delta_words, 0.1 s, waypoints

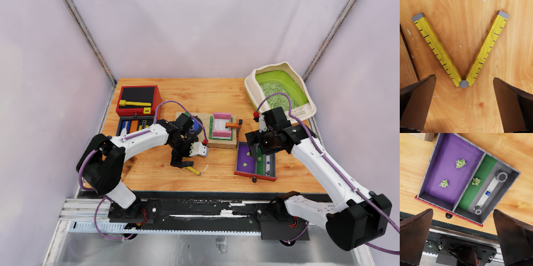R 244 718 331, -11 92 39, 96 0 29, 86. L -87 804 338, 36 93 -8, -16 -3 -99, 85. Camera 854, -1 86 50, 100 2 0

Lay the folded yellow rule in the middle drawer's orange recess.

R away 1 ccw 1 open 1 L right 2 down 23 away 1 tipleft 1 open 1
